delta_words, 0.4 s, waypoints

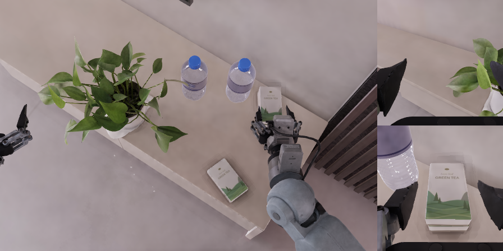R 214 1117 412, 1 47 88, 100 0 -1, 68. L -385 911 346, 6 28 96, 100 0 -6, 92. Camera 1197, 0 95 31, 100 0 0

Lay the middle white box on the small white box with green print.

R right 1 down 34 away 20 cw 1 open 1
